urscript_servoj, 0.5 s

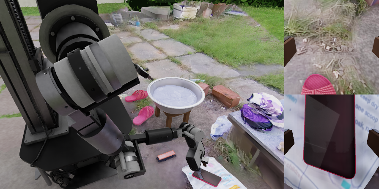R joints 110 -101 -81 -61 -37 63 56, 564 -395 84, 29 -37 -88, -78 -62 0, 74. L joints -81 -89 104 -100 16 45 -20, 639 468 214, 75 2 -66, 1 -100 -1, 74. Torso joints 176. Base. Camera 56 -758 950, 31 76 -56, 92 -38 0
servoj([1.9257, -1.7653, -1.4056, -1.0712, -0.6511, 1.0995, 0.9816]) # right
rq_move(0) # right
servoj([-1.4210, -1.5458, 1.8072, -1.7523, 0.2846, 0.7894, -0.3500]) # left
rq_move(0) # left
set_torso([0.176])
set_base([0.000, 0.000, 0.0000])

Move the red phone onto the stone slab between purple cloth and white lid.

servoj([1.9577, -1.7224, -1.4587, -0.9472, -0.6216, 1.0510, 1.0738]) # right
rq_move(22) # right
set_base([0.000, 0.000, -0.0004])
